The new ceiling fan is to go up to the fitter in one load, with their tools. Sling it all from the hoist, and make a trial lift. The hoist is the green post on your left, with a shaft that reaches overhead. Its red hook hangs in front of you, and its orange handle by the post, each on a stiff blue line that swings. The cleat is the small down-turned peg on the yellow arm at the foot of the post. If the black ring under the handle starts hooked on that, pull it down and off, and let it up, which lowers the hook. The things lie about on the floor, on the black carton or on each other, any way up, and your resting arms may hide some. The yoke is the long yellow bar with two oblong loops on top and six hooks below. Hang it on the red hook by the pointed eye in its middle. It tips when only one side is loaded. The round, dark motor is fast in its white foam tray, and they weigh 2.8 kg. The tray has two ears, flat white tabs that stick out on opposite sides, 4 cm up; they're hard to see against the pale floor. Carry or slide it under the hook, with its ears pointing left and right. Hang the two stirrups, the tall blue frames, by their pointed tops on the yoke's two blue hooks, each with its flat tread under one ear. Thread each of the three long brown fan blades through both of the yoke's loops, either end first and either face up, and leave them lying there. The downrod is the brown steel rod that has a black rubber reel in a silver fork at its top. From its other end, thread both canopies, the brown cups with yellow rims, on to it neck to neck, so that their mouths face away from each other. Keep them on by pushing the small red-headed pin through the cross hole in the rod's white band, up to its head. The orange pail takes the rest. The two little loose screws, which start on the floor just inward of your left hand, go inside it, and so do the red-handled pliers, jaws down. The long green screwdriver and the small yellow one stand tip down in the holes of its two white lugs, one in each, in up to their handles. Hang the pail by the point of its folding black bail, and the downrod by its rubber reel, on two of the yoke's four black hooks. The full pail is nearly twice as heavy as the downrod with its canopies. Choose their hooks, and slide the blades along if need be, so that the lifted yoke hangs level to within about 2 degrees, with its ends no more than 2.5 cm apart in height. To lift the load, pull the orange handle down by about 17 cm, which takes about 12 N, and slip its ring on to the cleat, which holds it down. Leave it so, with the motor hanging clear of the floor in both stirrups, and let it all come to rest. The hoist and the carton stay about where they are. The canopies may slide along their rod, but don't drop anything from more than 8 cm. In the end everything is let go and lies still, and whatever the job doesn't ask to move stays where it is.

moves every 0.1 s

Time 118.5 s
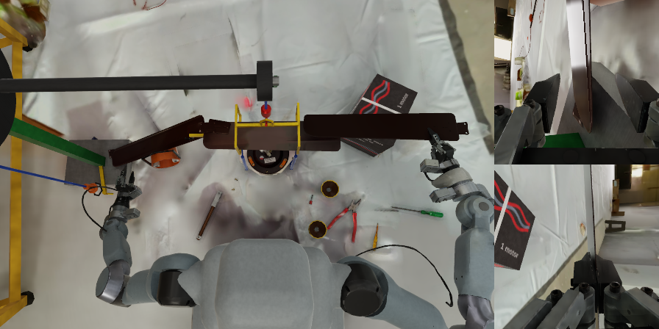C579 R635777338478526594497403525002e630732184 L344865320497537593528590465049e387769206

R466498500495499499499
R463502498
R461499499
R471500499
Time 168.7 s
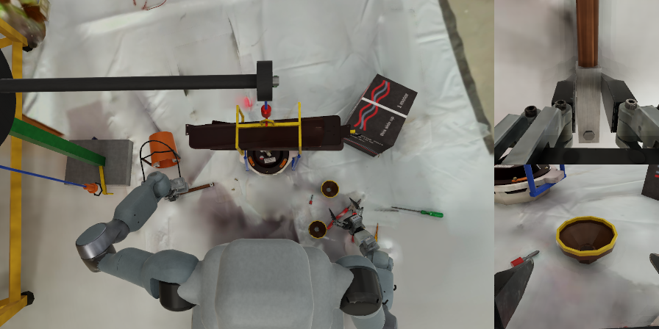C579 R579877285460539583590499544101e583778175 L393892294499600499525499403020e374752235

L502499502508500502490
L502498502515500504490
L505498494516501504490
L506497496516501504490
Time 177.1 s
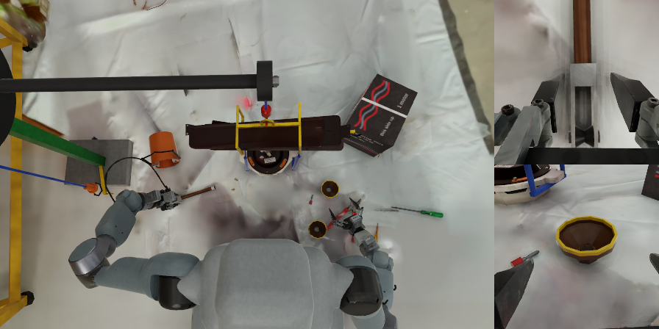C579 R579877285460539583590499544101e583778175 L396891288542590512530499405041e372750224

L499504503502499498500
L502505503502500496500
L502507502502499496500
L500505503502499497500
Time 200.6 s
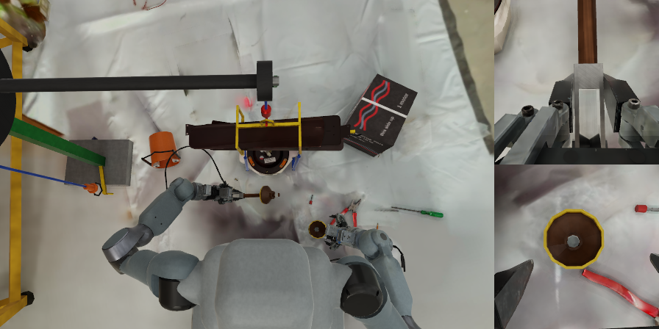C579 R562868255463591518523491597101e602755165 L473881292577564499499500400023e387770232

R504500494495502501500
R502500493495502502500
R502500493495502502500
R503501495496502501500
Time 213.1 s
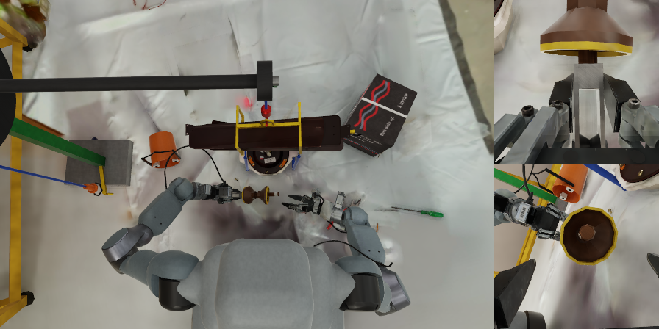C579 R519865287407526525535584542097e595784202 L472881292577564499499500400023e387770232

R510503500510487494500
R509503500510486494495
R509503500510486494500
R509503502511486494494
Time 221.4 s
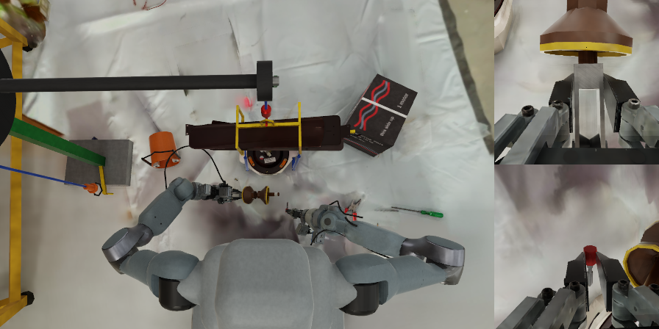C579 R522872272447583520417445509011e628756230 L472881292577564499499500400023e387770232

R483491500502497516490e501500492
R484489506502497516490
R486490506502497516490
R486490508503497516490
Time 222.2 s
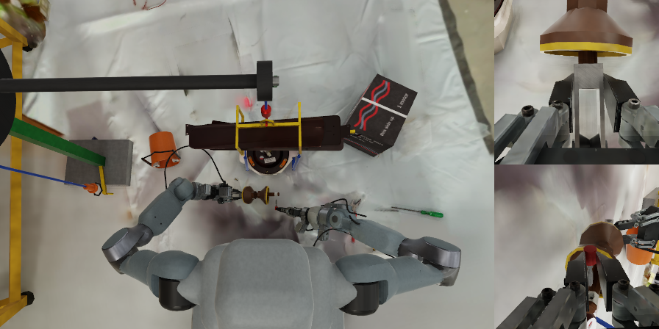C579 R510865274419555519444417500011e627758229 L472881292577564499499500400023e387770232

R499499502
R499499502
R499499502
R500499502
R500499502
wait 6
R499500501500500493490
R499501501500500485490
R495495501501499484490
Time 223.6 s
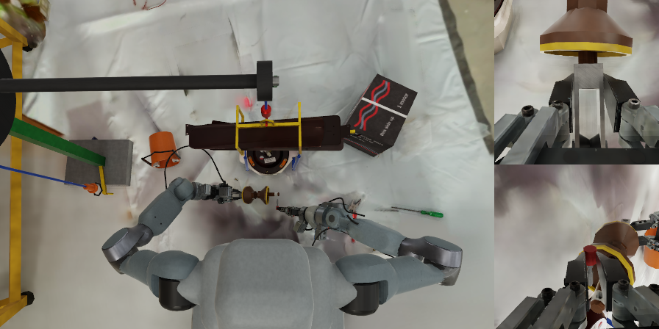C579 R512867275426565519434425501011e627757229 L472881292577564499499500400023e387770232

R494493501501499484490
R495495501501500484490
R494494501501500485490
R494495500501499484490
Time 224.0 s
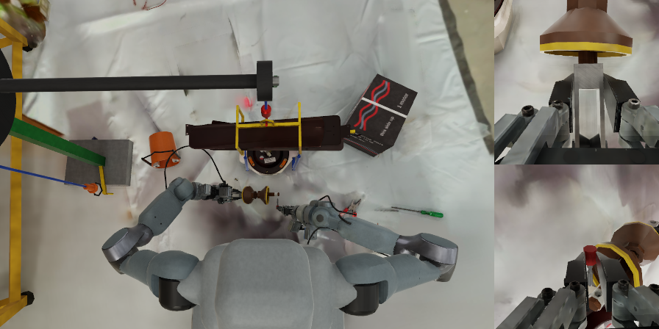C579 R512866275445581519417444501011e625760232 L472881292577564499499500400023e387770232

R495496500501499484490
R494496499501499484490
R496498499501500483490
R494497500500500484490
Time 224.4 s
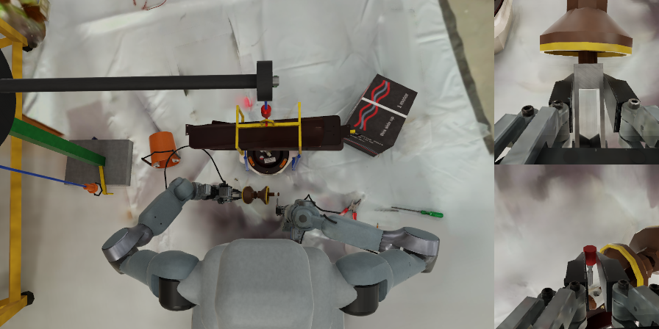C579 R511866276470594519405470500011e616769237 L472881292577564499499500400023e387770232

R496498500500500484490
R497498501501499491490e480517504
R497500499e493507497
R502502499
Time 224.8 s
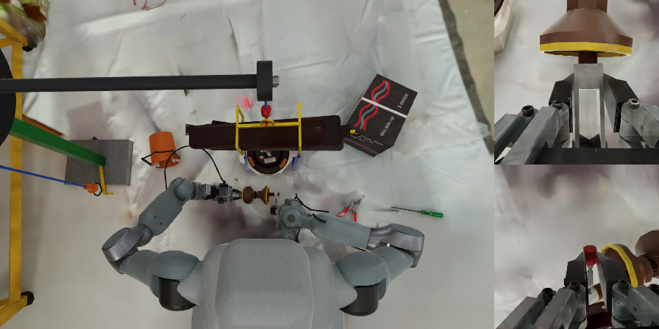C579 R510865276480596519402480499011e609775239 L472881292577564499499500400023e387770232

R501501499
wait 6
R500501502
R500501505
R500500507
R499499508501501500490
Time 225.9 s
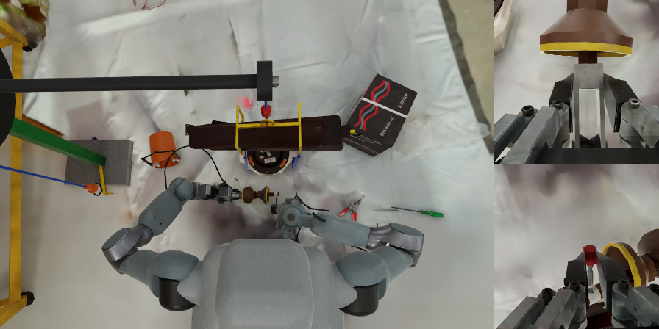C579 R511866277481596519402481499011e609775240 L472881292577564499499500400023e387770232

R499499507
R500500507
R500501506
R499503505
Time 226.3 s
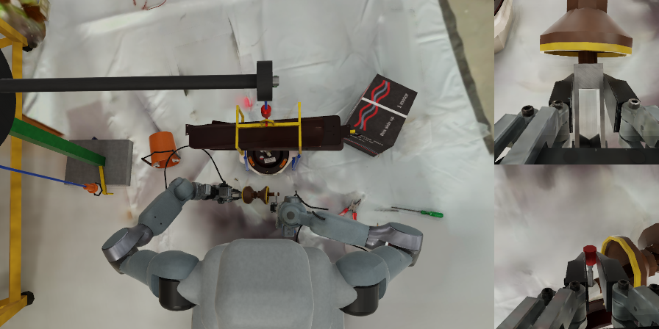C579 R510866279481596519402481500011e608776240 L472881292577564499499500400023e387770232

R499502504
R500500505
R500499505
R500498506
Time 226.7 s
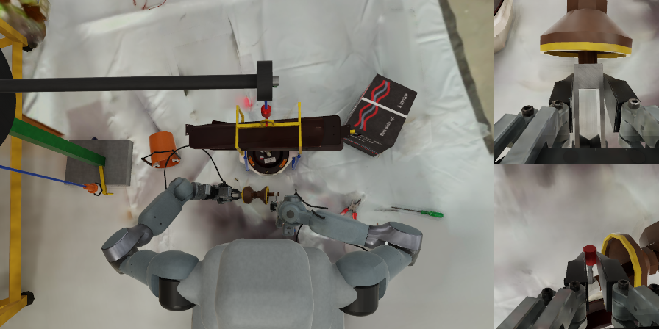C579 R510866280481596519402481500011e608776241 L472881292577564499499500400023e387770232

R500498504
R500499503
R500499502
hold
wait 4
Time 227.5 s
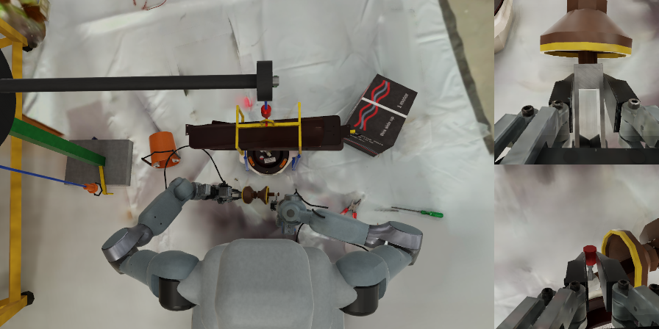C579 R510866281481596519402481500011e608775241 L472881292577564499499500400023e387770232

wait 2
R499500504
R499500508
R499500511
R499500509
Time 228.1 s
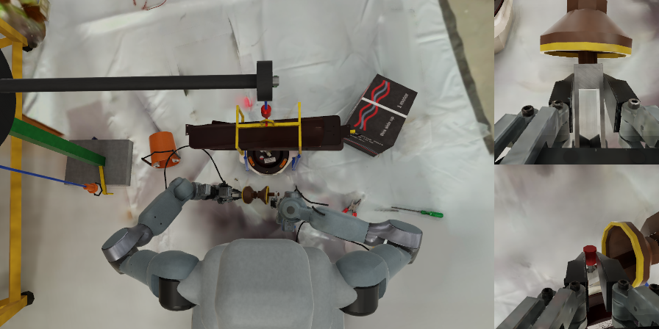C579 R511866284481596519402481500011e608775242 L472881292577564499499500400023e387770232

R499500507
R499500506
R499500506
R499501505
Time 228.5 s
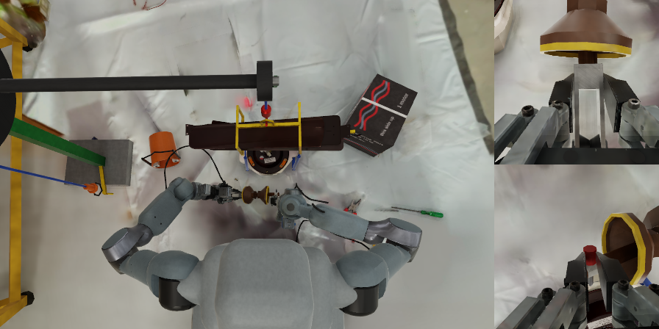C579 R511866286481596519402481500011e607775243 L472881292577564499499500400023e387770232

R499501506
R499500505
R500499504
R500499503
R500499503
R500499503
R500499503
R500499503
R500500503
R500500502
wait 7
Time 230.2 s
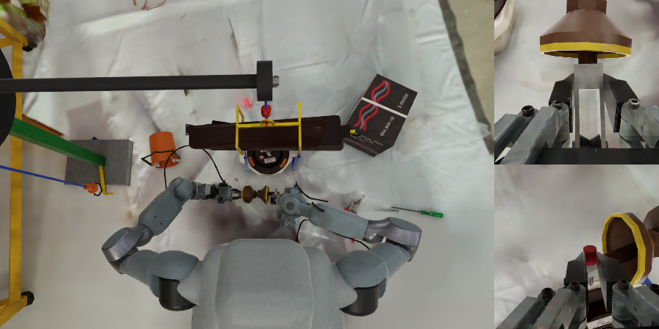C579 R510866287481596519402481500011e607776244 L472881293577564500500500400023e387770232

R499500501501500500514
R499500501501500500514
R499500499500500500511
R502501497
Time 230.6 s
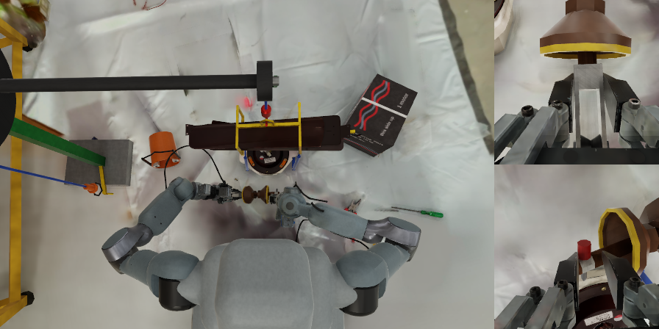C579 R510866288480596521402480500023e607776244 L472880292577564499499500400023e387770232

R502501497
R502501497
R502501497
R504495494499500500506
R505489490499500500506
R503485488499499500510
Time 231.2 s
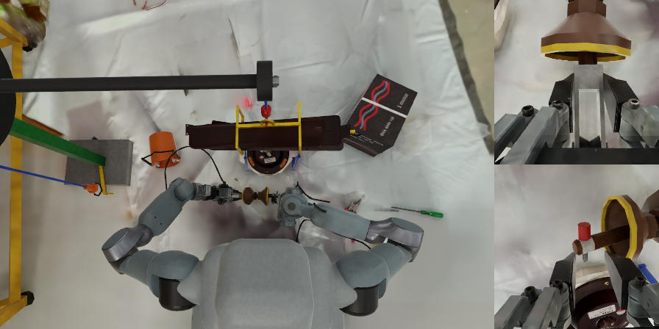C579 R511862288481596521402481500029e608775243 L472881291577564499499499400023e387770232

R500486484498499500507 L500499504
R500492488499499500505 L500499504
R500498491 L500499504
R500502492 L499499504
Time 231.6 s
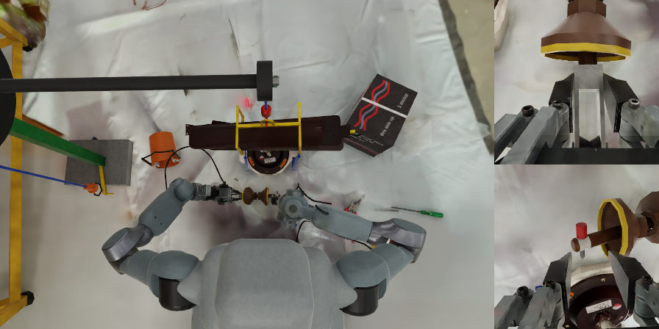C579 R512859286481596522402481500035e609774243 L472881291577564499499499400023e387770232

R500502492 L499499504
R500502492 L499499504
R499502492 L500499503
R499502492 L500499503
R500502492 L500499503
R500502492 L500499502
R499502492 L500499502
R499502492 L500499502
R500502492 L500499502
R500502492 L500499502
R499502492 L500499502
R499502492
R500502492
R500502492
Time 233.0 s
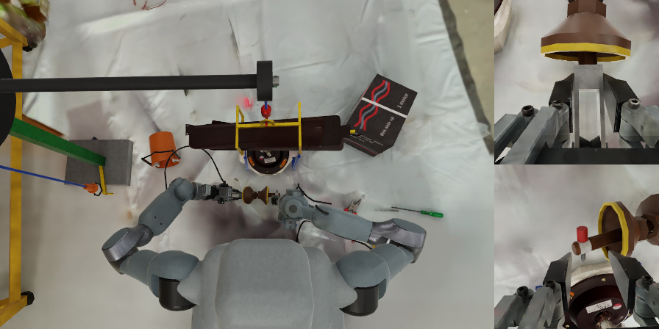C579 R512859286481596522402481500035e610774243 L472881292577564499499500400023e387770232

R499502492
R499502492
R502487490
R504473488
R502477491
R509486490498502500500
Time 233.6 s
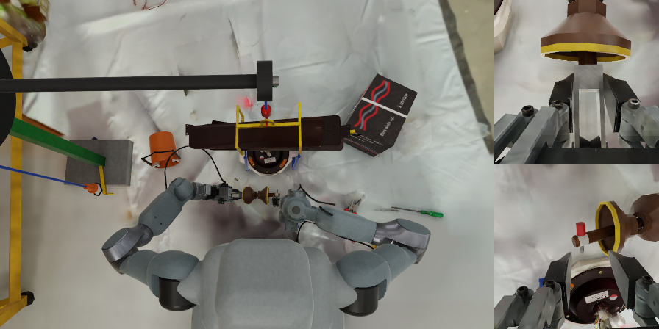C579 R513851284481596521402481501035e612771242 L472881292577564499499500400023e387770232

R520491485496505499500
R526500482496507499500 L499496500504502500490
R529511481495509499500 L498492500508504500490
R530516481495509498500e517485489 L497492498509505501490
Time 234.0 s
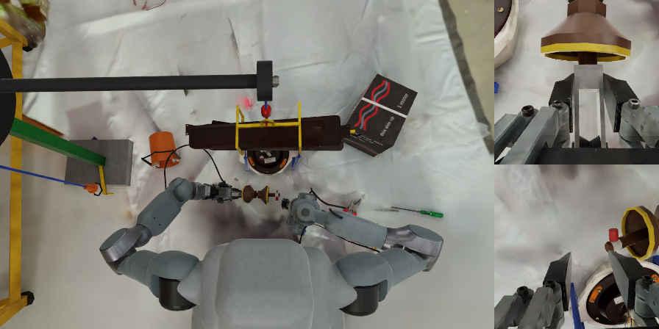C579 R524852280485597519403482514035e619766237 L472878293577564502496508400023e385768231

R530516482495509498500e516484490 L497493495509505501490
R531517481495509498500 L498491496510505501490
R532517481495509498500 L498492496509505501490
R532517481494509498500 L499491497509505500490
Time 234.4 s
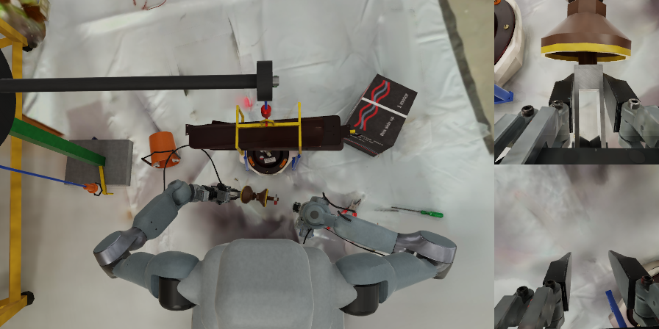C579 R534857276489598517405485526035e624761233 L471875293576564505490520403023e382765229

R532517481494509498500 L498491497509505500490
R531517482495509498500 L497492496509505501490
R532517482495509498500 L498492497509505501490
R533517481495510498500 L499491497509505500490
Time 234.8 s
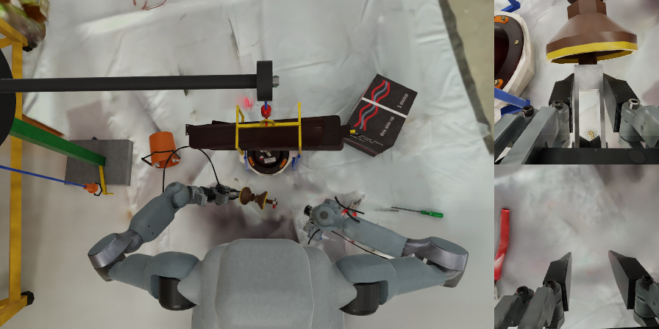C579 R546863271493599513409488540035e628755229 L470872293577564508483533407023e380762228

R532516482495509498500 L498491497509504501490
R531516481495509498500 L497492497509504501490
R533517482495510498500 L498491497509505500490
R532517481494509498500 L498491497509505500490
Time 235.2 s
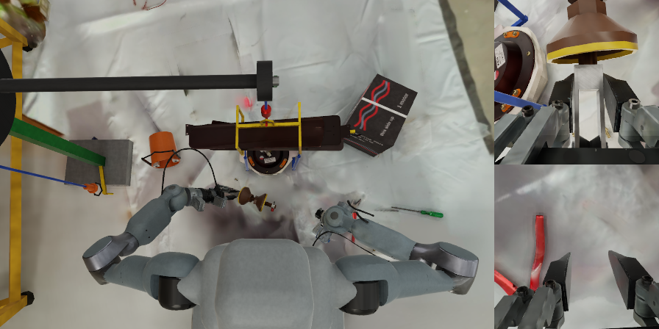C579 R559869266496600509416492553035e632750225 L470868294577563512477545414023e377759226

R533516482495509498505 L498492497509505501490
R533516482495510498505 L498492497509505501490
R533516480495510498500 L499491497509505500490
R519510487496505498500 L497489497511505501490
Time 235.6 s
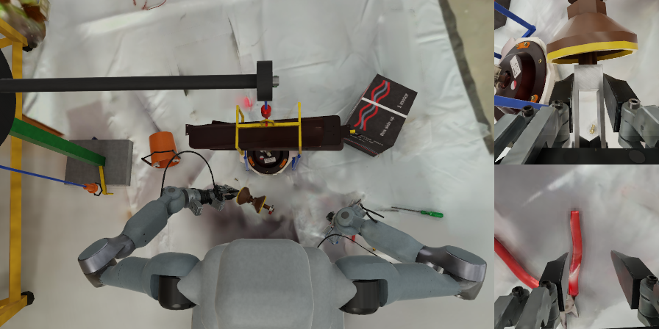C579 R572875261500600504424497565040e634745223 L469863294577561516469558425023e375756224

R507505490497501499500e500501494 L497488497513506501490
R498501493e499502495 L497487497514507501490
R500501492 L496487497513507501490
R499501492 L495488496513507500490
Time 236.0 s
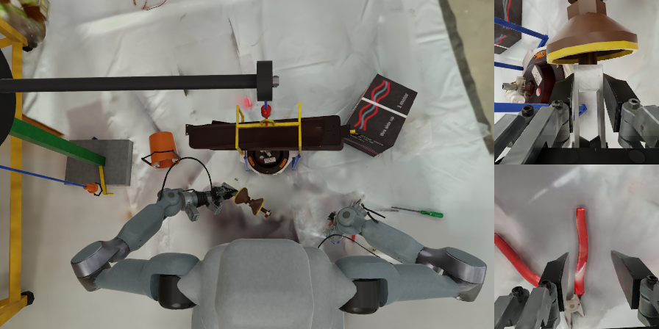C579 R573876261500600503425498566040e634745221 L467858294579558521462572442023e372751222

R499501492 L495488497514508500490
R500501492 L494489496513508501490e493486503
R500501492 L493488497513507501490e492485504
R499501492 L493489498513507501490
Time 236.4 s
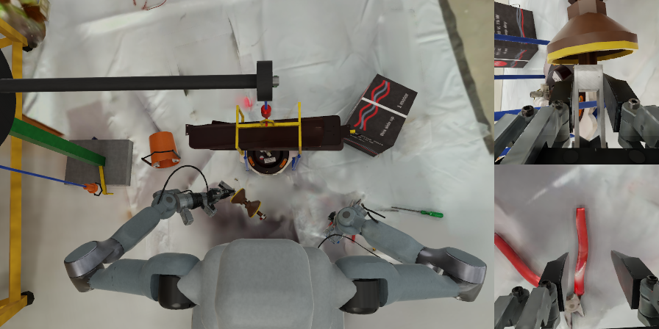C579 R573876261500600503425498566040e634745221 L465853294580555523457581460023e370747222

R499501492 L493489498513508500490
R499501492 L492490498513508500490
R499501492 L489492498513507501490
R499501492 L488492497513508501490
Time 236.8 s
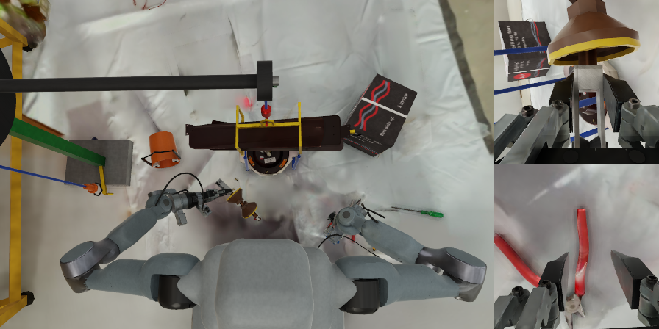C579 R573876260500600503425498566040e634745221 L462847294584549524453587485023e369743222

R499501493 L487493496512508501490
R500501495 L485494497512508501490
R500501497 L485493499513508501490
L483493499513508501490
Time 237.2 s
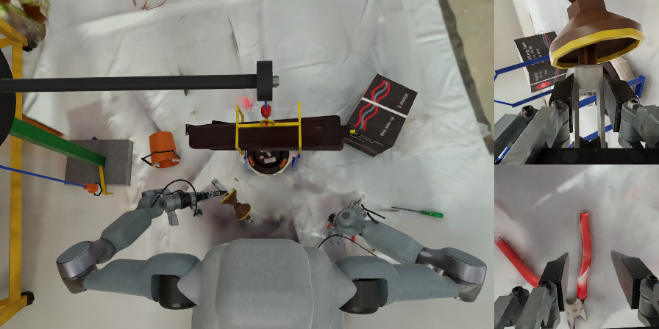C579 R573876259500600502424499565040e634745221 L458844293586546522452588505023e368741222

L483494499512509500490
L480495499512510500490
L479496500512509501490
L478497500512509501490
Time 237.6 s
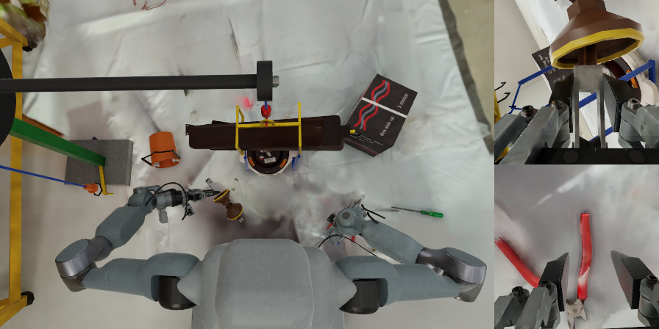C579 R573876259500600502424499565040e634745221 L451840293590541517456584530023e368740224

L477497500512510501490
L476497503512509502490
L478496505512509501490
L480495506512510502490
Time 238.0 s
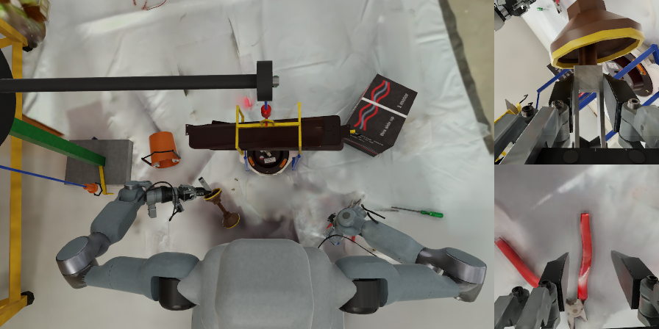C579 R573876259500600502424499565040e634745221 L444838293591539512460578548023e368741225

L479495510512509503490
L480494513512508503490
L481494514513509503490
L482493516513509503490
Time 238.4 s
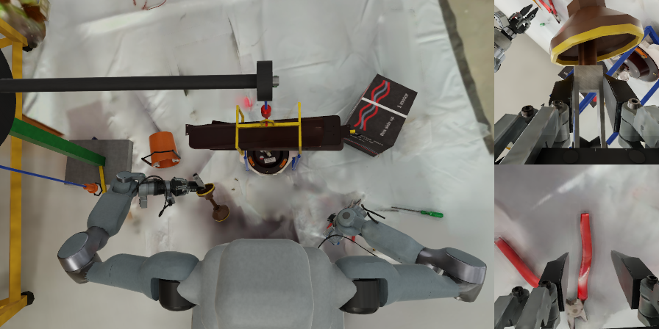C579 R573876259500600502424499565040e634745221 L436835298591541506466565568023e369742229

L481493519512508504490
L482493521512507505490
L483492523513507505490
L484491525513508505490
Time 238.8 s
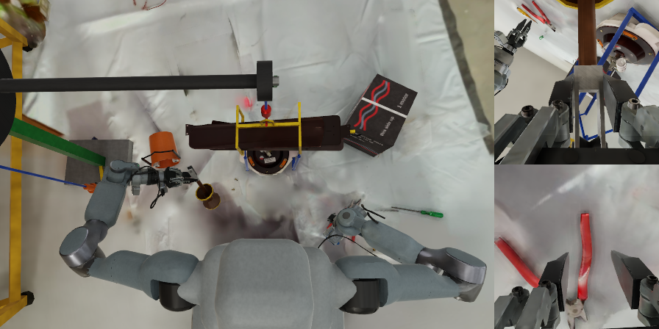C579 R573876259500600502424499565040e634745221 L431833305589545503471551581023e369743233

L484491528513507505490
L485490531514506505490
L485490531514506506490e501496517
L486490532513506507490e501495519
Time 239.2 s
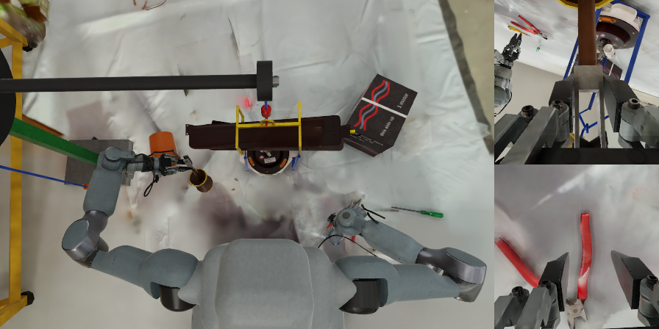C579 R573876259500600502424499565040e634745221 L426828319586552504477530593023e371743239

L485491532513507507490
L487492529512506506490
L489493525510504505490
L489494521508503504490
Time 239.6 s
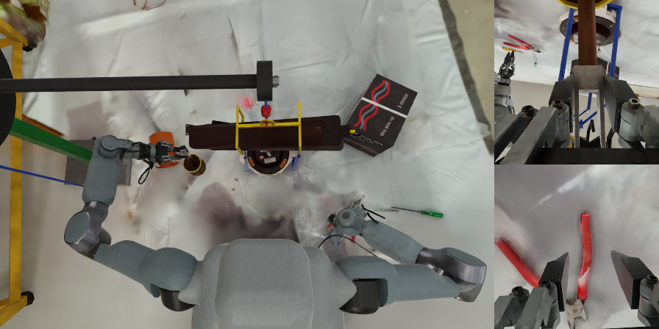C579 R573876259500600502424499565040e634745221 L422825328582557506483515597023e372743245

L493497512505502502490
L494497510504502502490e500493508
L494498509504502503490e499492509
L493497510504502503490
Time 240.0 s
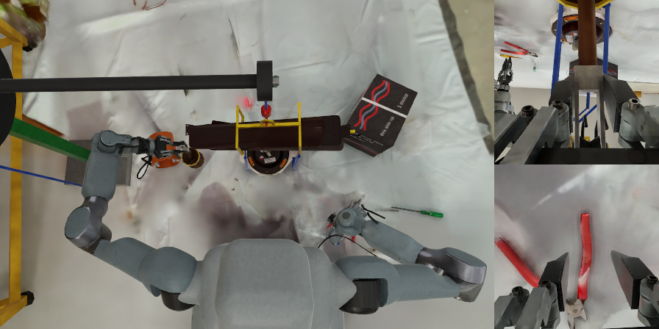C579 R573876259500600502424499565040e634745221 L421824333581558507486507599023e373742248

L493499507503502502490
L494500506503501502490
L496499506503501502490
L495498507503501502490
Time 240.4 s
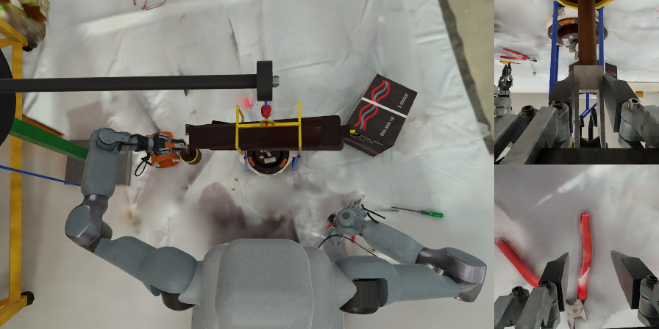C579 R573876259500600502424499565040e634745221 L420823336580560508488502599023e373742250

L495498507503501502490
L496500504e499494505
L497500502e499494504
L496501500
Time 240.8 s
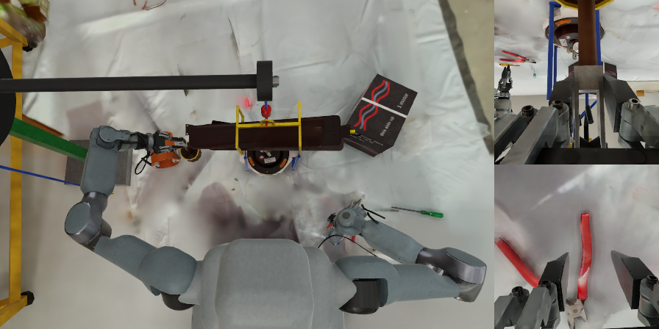C579 R573876259500600502424499565040e634745221 L420823338579560508490500599023e373740251

L495501500
L496501500
L497501499
L497501499
L497501499
L497501499
L497501499
L497501499
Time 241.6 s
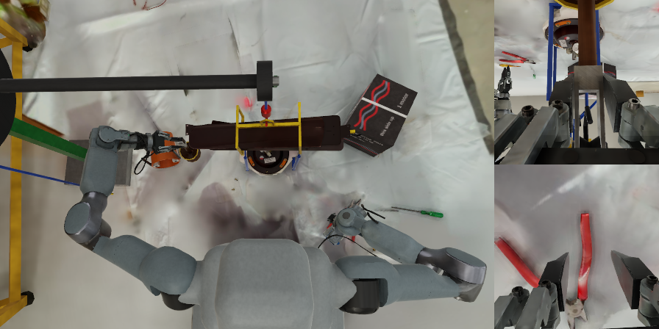C579 R573876259500600502424499565040e634745221 L419823338579561508489500599023e373740251

L497501500
L498501500
hold
hold
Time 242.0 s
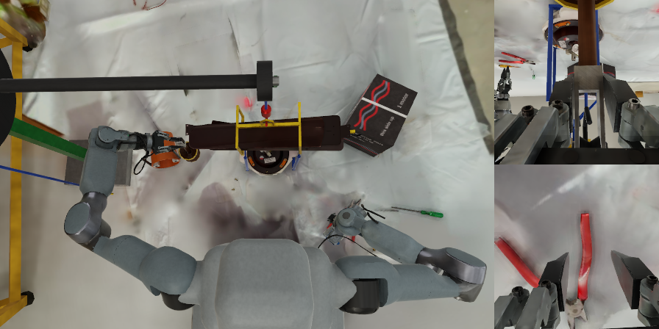C579 R573876259500600502424499565040e634745221 L418823338579561509489500599023e373740251

hold
L505500501500501501490
L509500503500501503490
L511498504
L511496503
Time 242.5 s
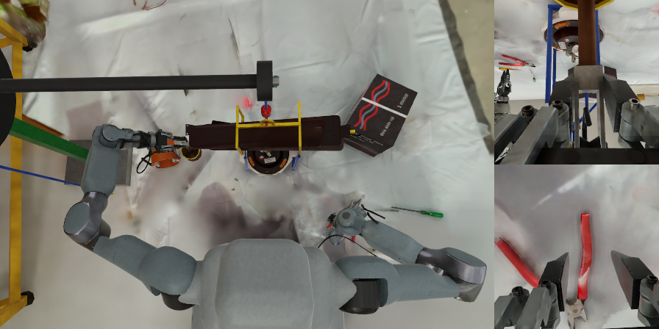C579 R573876259500600502424499565040e634745221 L422823338577563508490500599023e373740251

L509498501
L510499501
L511500501
L511501500e498494502
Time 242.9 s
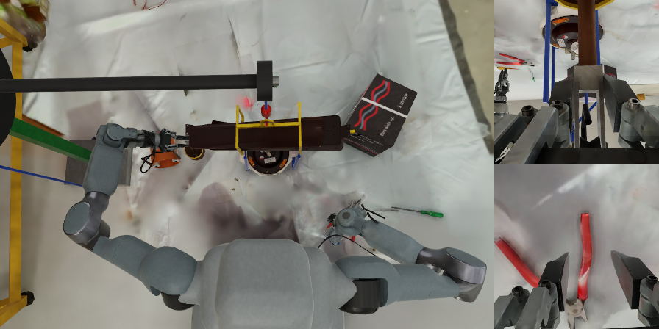C579 R573876259500600502424499565040e634745221 L426823339577563508490500599023e373739251

L511502499e498494502
L510502500
L508505501
L505509501
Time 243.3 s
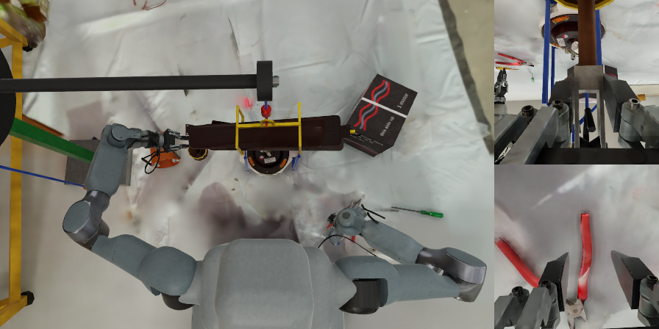C579 R573876259500600502424499565040e634745221 L429824339577563508490499599023e373738252

L503509500
L501508499
L501508499
L502509499
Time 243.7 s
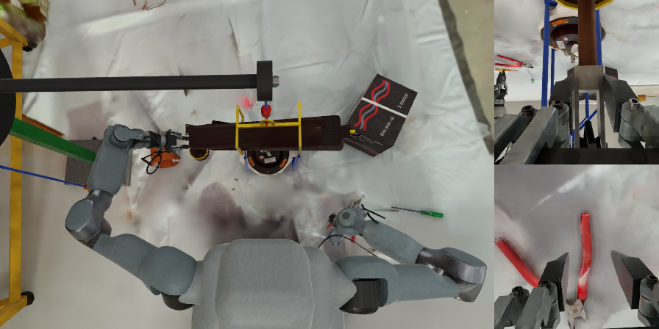C579 R573876259500600502424499565040e634745221 L430827339577563508490499599023e374740253

L502508499
L503506499500503498490
L504505499500506496490
L502504501500503498490
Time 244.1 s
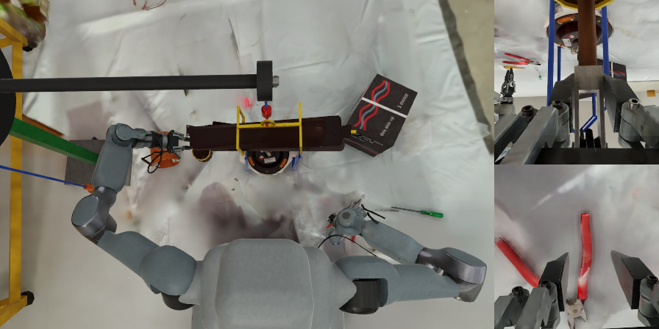C579 R573876259500600502424499565040e634745221 L432828339580560504495499600023e376742256

L499502502e501498505
L498501500e499496503
L499502498
L500502498
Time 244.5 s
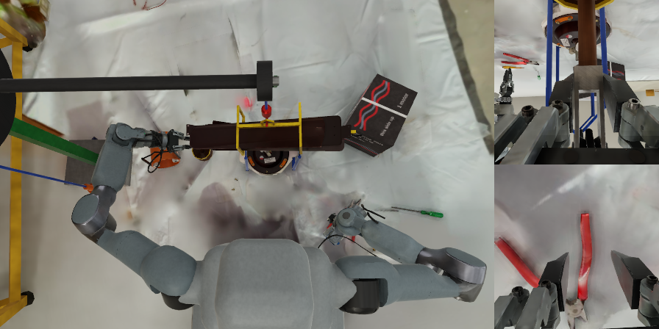C579 R573876259500600502424499565040e634745221 L431828339580560505495499600023e376742257

L500502499
L499502499
L499502499
L499502499
L499502499
L499502499
L500502499
L501501499
hold
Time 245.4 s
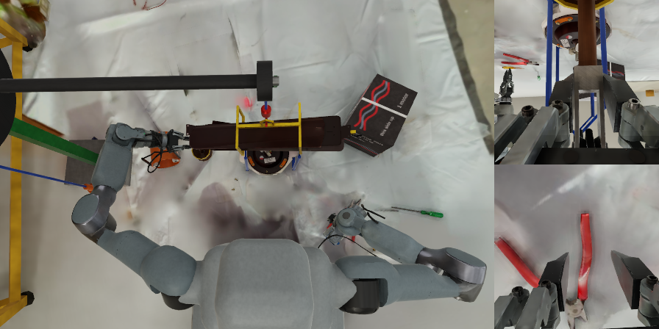C579 R573876259500600502424499565040e634745221 L431829339580560505494499600023e376742257

L500501499499500500518
L500501499499500500518
L500501499500500500515
L500500500500500500505
